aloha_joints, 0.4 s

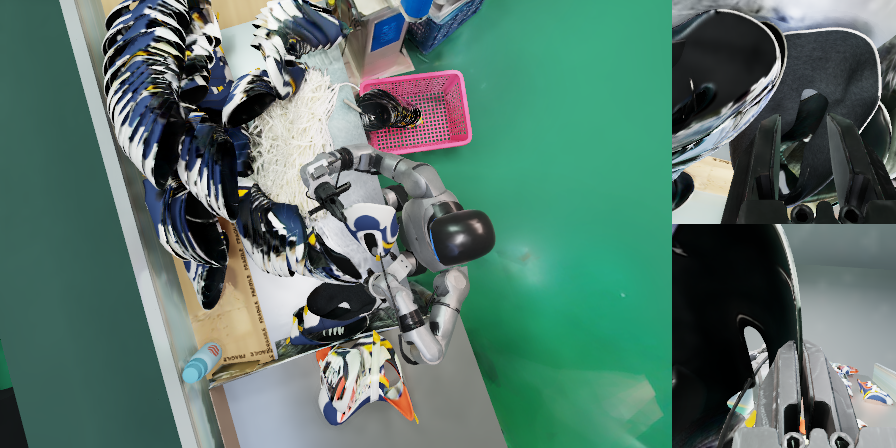R joints -45 -43 -4 7 85 26 76, 237 -102 380, -25 79 56, 97 21 14, 3. L joints -114 67 -91 -43 -12 22 -82, 212 98 148, 22 6 -97, -44 90 -4, 27. Camera 263 -59 1322, -1 -4 -100, -96 28 0
[-1.989, 1.167, -1.585, -0.747, -0.206, 0.379, -1.433, 0.32, -0.779, -0.755, -0.065, 0.115, 1.492, 0.448, 1.324, 0.03]

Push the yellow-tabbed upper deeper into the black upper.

[-2.036, 1.204, -1.801, -0.653, 0.020, 0.003, -1.427, 0.31, -0.779, -0.755, -0.065, 0.115, 1.492, 0.448, 1.324, 0.00]
